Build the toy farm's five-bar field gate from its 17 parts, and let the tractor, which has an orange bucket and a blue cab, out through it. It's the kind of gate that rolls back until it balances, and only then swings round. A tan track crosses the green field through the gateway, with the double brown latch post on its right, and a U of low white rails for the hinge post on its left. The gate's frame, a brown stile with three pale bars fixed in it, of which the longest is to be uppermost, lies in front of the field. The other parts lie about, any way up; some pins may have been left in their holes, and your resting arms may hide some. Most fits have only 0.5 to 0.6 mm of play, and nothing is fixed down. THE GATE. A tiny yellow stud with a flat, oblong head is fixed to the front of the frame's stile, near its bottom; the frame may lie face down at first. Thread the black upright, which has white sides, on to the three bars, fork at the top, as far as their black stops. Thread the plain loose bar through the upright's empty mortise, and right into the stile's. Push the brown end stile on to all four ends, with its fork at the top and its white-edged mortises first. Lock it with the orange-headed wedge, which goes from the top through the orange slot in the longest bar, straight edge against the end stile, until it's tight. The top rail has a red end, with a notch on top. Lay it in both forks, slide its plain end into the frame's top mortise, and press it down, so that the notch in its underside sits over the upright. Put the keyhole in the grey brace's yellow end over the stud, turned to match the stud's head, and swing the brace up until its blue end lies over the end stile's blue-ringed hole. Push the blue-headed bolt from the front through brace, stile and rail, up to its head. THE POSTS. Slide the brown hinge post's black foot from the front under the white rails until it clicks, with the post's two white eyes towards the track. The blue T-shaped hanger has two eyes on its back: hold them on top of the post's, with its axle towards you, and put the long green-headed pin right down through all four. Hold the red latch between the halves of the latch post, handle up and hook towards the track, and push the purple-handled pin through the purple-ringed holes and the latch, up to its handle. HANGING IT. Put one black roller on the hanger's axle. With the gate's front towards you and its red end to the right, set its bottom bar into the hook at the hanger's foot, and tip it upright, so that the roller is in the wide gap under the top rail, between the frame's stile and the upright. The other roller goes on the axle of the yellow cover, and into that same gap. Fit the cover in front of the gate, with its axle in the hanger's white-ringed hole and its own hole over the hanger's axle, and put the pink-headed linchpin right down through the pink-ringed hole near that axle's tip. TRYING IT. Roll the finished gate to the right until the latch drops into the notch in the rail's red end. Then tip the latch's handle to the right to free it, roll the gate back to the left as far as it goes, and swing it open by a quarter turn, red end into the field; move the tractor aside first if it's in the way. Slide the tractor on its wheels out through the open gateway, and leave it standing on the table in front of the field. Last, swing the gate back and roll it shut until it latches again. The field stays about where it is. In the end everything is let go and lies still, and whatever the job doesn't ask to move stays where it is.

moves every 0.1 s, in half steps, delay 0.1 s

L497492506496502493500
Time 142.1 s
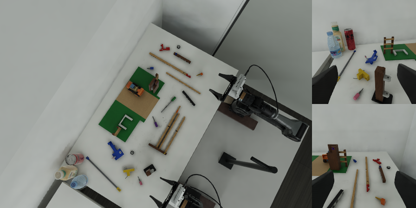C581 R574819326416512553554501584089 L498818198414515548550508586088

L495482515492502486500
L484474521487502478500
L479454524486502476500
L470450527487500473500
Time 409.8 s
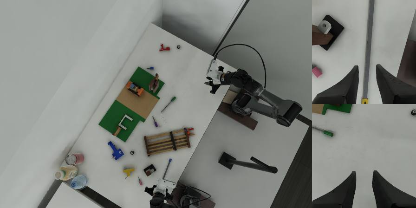C581 R567827329457588519537498593023 L505850194507597522597499475025

L492470498491452493507
L493478500491450493500
L494482501491452493500
L494484501491452493500
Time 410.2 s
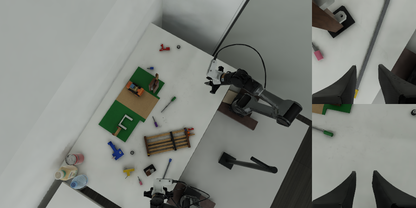C581 R567827329457588519537498593023 L504846193506598519600493503031

L494486501492452495500
L494488501492450495500
L494488501492450495500
L494490501492450495500
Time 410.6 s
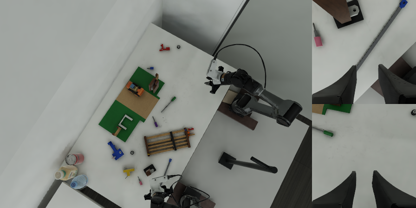C581 R567827329457588519537498593023 L504845193506598516595489530031

L494490501494450497500
L493492500494452497500
L493492500494452497500
L493494500492452498500
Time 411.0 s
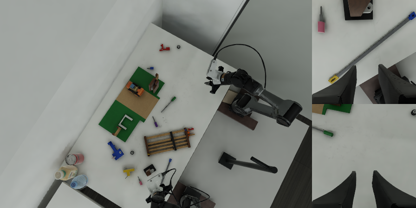C581 R567827329457588519537498593023 L504844193506599514582487555031

L494494501492452498500
L492494502493450500500
L491494501493450500500
L489494502494450501500
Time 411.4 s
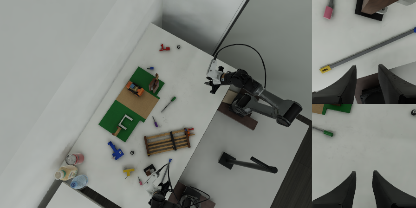C581 R567827329457588519537498593023 L505844193507599512563486576031

L487494501494452501500
L487496501494452501500
L487496501492450502500
L487496501492450502500
